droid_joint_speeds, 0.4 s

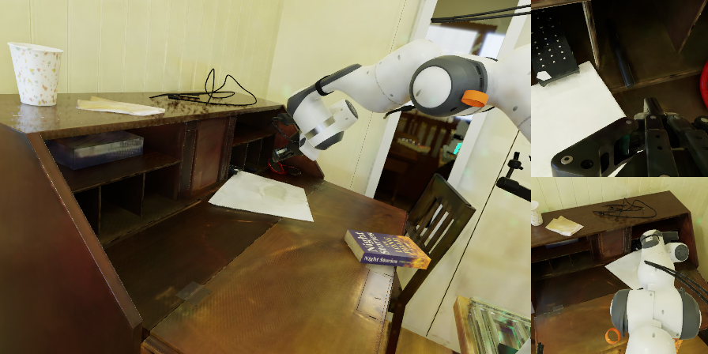R joints -27 53 -8 -76 70 162 106, 720 -492 61, 67 -19 -72, -29 -96 -1, 0. Camera 349 596 410, 31 -89 -34, -90 -39 19

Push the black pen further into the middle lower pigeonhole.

[-0.09, 0.30, 0.21, 0.35, 0.23, 0.10, -0.37, 1.00]
